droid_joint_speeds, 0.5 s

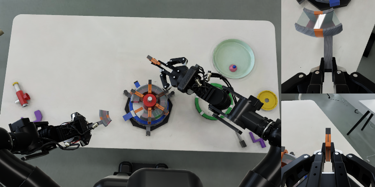R joints 85 -34 -11 87 -100 0 1, 486 -25 269, 56 69 -46, 83 -50 24, 12. L joints -100 53 61 -116 105 -1 5, 263 239 113, 26 -34 -90, -91 -39 -11, 15. Camera 140 29 1358, 21 1 -98, 5 -100 0

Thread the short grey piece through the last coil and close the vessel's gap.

[-0.05, 0.34, 0.07, -0.02, 0.04, 0.09, -0.18, 1.00, 0.00, 0.00, 0.00, 0.00, 0.00, 0.00, 0.00, 1.00]
